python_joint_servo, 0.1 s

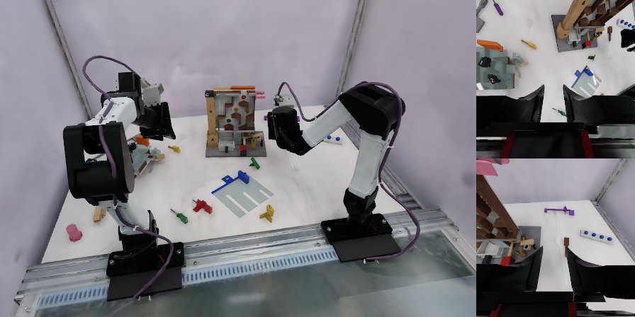R joints 35 94 37 41 46 7, 397 -179 129, 96 -22 -19, -21 -97 9, 49. L joints -1 71 60 -34 24 3, 324 230 197, 63 -42 -65, -34 -91 26, 40. Camera -472 137 727, 76 -14 -63, -17 -98 0
right.servo_j([0.604, 1.641, 0.642, 0.721, 0.806, 0.114])
right.gripper.move(0.049)
left.servo_j([-0.025, 1.247, 1.046, -0.588, 0.421, 0.047])
left.gripper.move(0.040)

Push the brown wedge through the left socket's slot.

right.servo_j([0.512, 1.581, 0.579, 0.631, 0.688, 0.172])
right.gripper.move(0.050)
left.servo_j([-0.021, 1.168, 1.011, -0.523, 0.307, 0.005])
